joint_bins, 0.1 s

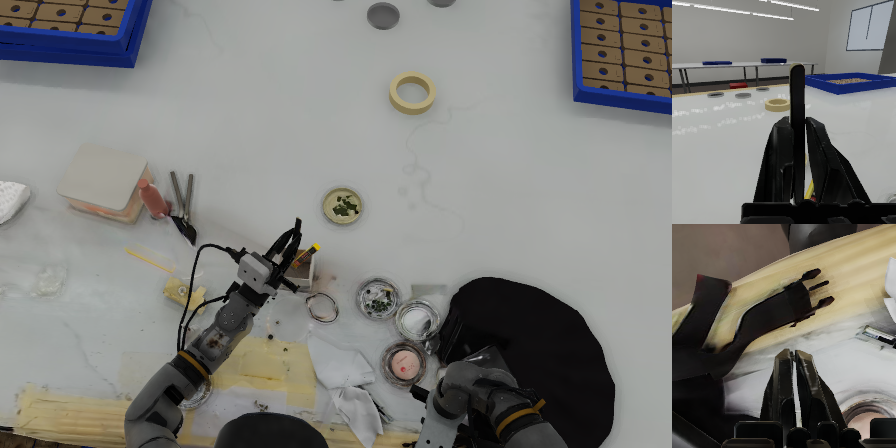R joints -32 -81 51 -10 -12 -49 72, 135 -211 43, -27 8 -96, 33 94 -2, 3. L joints -33 34 -40 14 -41 -19 3, 407 53 155, 87 -46 17, -47 -88 0, 10. Camera 39 -40 1030, 42 2 -91, 11 -99 2

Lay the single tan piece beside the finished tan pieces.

128 128 128 128 128 128 128 2 129 127 128 130 129 126 127 12
